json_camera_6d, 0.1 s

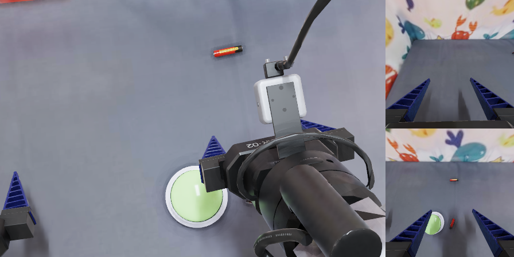R 78 4 630, -19 -41 89, 97 -21 11, 103. L -278 70 655, -10 -68 72, 99 -13 1, 103. Camera 754, -1 -18 -98
{"right": {"position": [0.078, 0.004, 0.630], "rotation": [-0.139, -0.887, -0.440, 0.972, -0.208, 0.112], "gripper": 0.103}, "left": {"position": [-0.278, 0.070, 0.655], "rotation": [-0.090, -0.719, -0.689, 0.991, -0.134, 0.011], "gripper": 0.103}}

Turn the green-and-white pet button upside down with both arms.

{"right": {"position": [0.060, 0.025, 0.646], "rotation": [-0.094, -0.946, -0.310, 0.986, -0.131, 0.099], "gripper": 0.103}, "left": {"position": [-0.278, 0.070, 0.655], "rotation": [-0.090, -0.719, -0.689, 0.991, -0.134, 0.011], "gripper": 0.103}}
